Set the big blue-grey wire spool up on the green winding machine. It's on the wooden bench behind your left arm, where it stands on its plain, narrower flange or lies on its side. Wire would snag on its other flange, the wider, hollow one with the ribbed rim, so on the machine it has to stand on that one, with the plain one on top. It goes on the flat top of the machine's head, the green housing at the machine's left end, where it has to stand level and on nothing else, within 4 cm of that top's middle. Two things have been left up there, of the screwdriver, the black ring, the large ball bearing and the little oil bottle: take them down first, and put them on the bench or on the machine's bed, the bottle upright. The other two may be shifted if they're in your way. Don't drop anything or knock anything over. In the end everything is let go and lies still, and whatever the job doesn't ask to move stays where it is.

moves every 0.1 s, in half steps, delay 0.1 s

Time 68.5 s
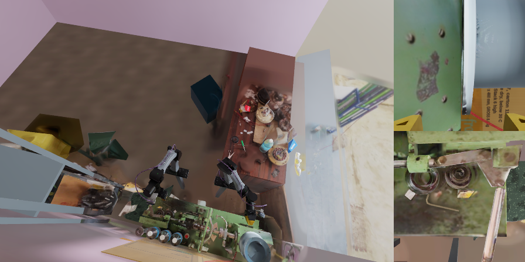C564 R428857283490588454402500522093 L594870240493501400502400499042

hold
hold
hold
hold
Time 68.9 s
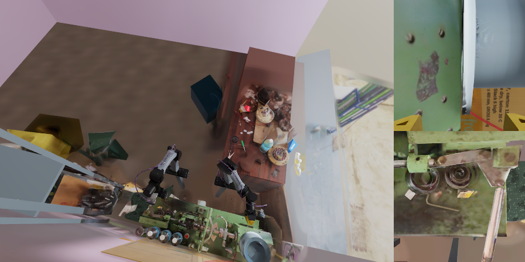C564 R428857283490588454402500522093 L594870240493501400502400499042

hold
hold
hold
hold
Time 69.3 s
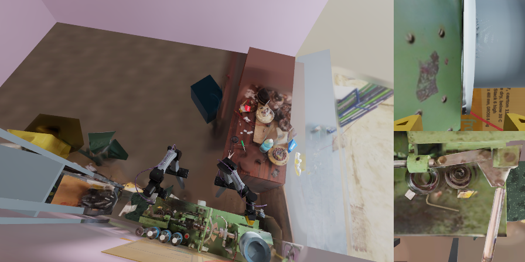C564 R428857283490588454402500522093 L594870240493501400502400499042

done
